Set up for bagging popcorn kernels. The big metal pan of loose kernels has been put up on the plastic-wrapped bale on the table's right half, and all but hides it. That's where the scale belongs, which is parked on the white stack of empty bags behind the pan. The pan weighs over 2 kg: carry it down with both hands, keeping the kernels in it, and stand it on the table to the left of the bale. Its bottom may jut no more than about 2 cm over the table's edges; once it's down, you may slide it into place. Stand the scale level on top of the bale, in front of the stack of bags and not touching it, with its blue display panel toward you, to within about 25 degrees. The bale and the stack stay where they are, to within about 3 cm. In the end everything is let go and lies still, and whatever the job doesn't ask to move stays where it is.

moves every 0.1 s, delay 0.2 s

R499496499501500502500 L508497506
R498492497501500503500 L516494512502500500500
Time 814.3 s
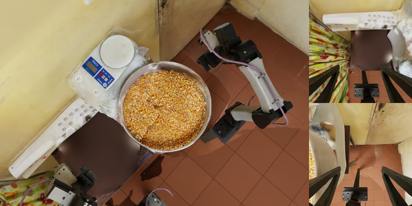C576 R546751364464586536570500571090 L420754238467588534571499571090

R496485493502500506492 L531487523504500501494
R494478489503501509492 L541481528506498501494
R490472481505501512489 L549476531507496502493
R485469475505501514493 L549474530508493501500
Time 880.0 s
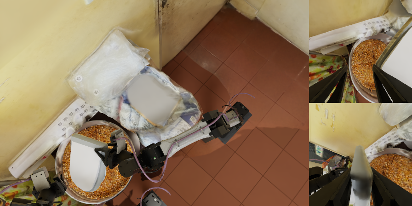C576 R439754267410527535542575551034 L393770240488577563592485535054

R516471500540491484490
R517473501540492483490
R517476500541492482490
R517480500541492481490
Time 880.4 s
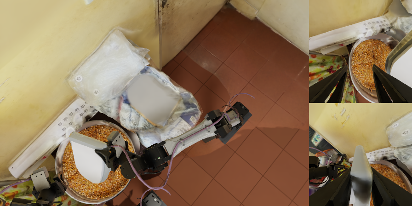C576 R442742267410523537543550575034 L393770240488577563592485535054

R517483500542492480490
R519486501542492480490
R520488502543493480490
R522491503543493480490
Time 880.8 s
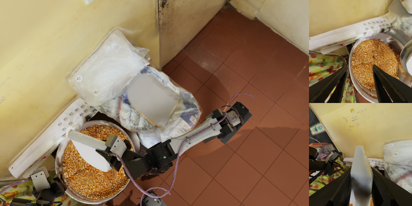C576 R445731267410520538542520589034 L393770240488577563592485535054

R523492503543493480490
R522495502543492480490
R521500502544492479490
R520507501545492479490
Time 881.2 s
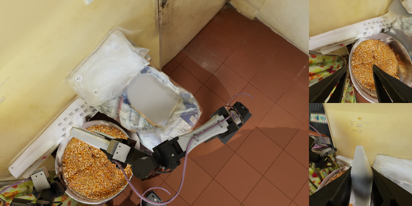C576 R450722269409516539538491592034 L393770240488577563592485535054

R518511500545491480490
R520517501545489481490
R522518502544487484490
R524520503543484486490
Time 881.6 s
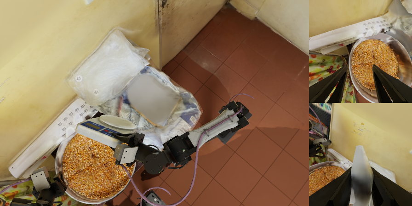C576 R458715271409513539530458585034 L393770240488577563592485535054

R523519502542482488490
R522519501542480489490
R520521499542480489490
R520526501543479489490
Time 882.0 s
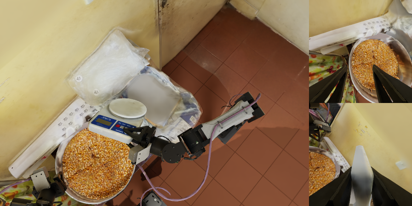C576 R469716276405508532516427566034 L393770240488577563592485535054

R521530501543479489490
R527538504542477492490
R531543506541475494490
R536548508540473496490
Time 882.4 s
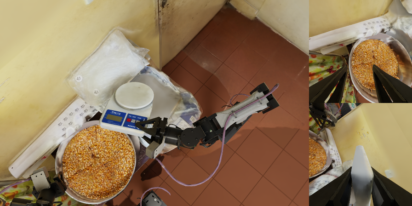C576 R478717281402504522507412546034 L393770240488577563592485535054

R537547507539472498490
R537546504537471500490
R537546501536469501490
R534548496532468500490
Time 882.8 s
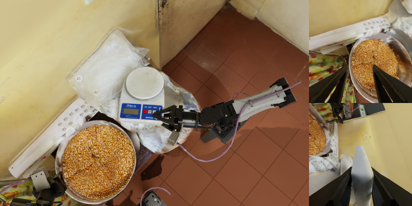C576 R495726292400500504501401517034 L393770240488577563592485535054

R533550492528466499490
R529553487522465497490
R528557484518464495490
R527559483514464493490
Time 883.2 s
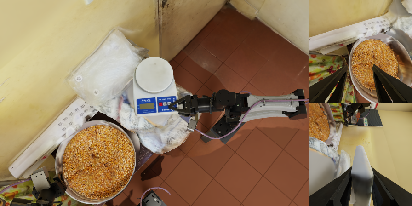C576 R508734302401496488504400496034 L393770240488577563592485535054

R528558482511463493490
R528552483509465494490
R529548483507466495490
R521536481506472497490
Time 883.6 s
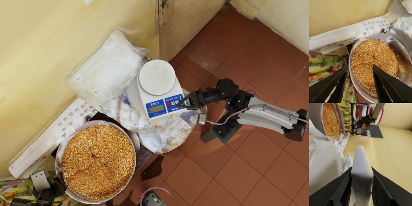C576 R516746306405501468502401489034 L393770240488577563592485535054

R514528480504477498490
R508524481502482497490
R505525486501487496490
R502525491500490496490
